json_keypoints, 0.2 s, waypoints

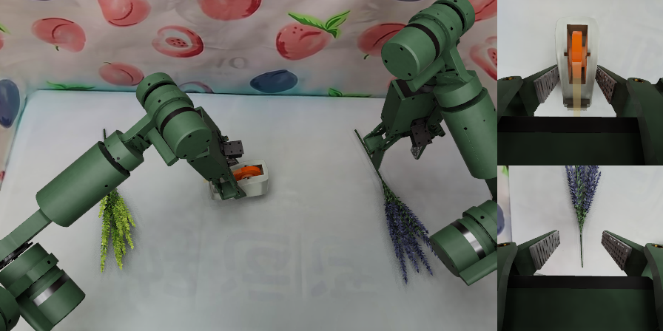R 458 -280 121, -7 -5 -100, -16 99 -4, 70. L 477 21 50, 4 -30 -95, -100 -9 -1, 57. Camera 59 38 921, 46 -5 -89, -10 -99 0
{"right": {"points": [466.6, -274.6, 240.4, 465.3, -324.8, 122.6, 451.2, -236.1, 119.2]}, "left": {"points": [472.3, 57.1, 164.5, 438.3, 17.3, 49.8, 515.1, 24.4, 50.5]}}

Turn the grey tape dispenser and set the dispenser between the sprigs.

{"right": {"points": [466.3, -274.7, 240.4, 465.4, -326.0, 122.6, 450.8, -235.2, 119.1]}, "left": {"points": [465.0, 57.9, 165.2, 447.4, 21.7, 50.7, 483.9, 21.3, 51.0]}}
